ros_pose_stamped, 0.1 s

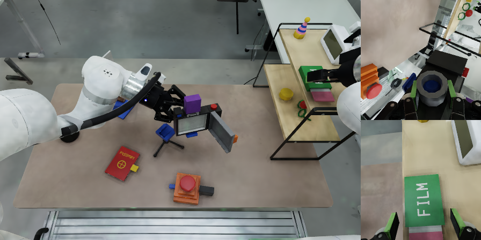R 463 -435 376, 58 1 -82, 1 -100 -1, 86. L 421 -33 246, -24 -88 -41, 31 -47 83, 47. Camera -2 3 879, 53 -2 -85, 0 -100 2
right_pose: {position: {x: 0.4626, y: -0.4349, z: 0.3757}, orientation: {x: -0.953, y: -0.003, z: -0.303, w: 0.004}}
right_gripper: {position: 0.0861}
left_pose: {position: {x: 0.4211, y: -0.0329, z: 0.2457}, orientation: {x: 0.836, y: 0.072, z: -0.189, w: 0.510}}
left_gripper: {position: 0.0468}

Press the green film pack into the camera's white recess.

right_pose: {position: {x: 0.4652, y: -0.4348, z: 0.3718}, orientation: {x: -0.953, y: -0.002, z: -0.304, w: 0.004}}
right_gripper: {position: 0.0866}
left_gripper: {position: 0.0071}
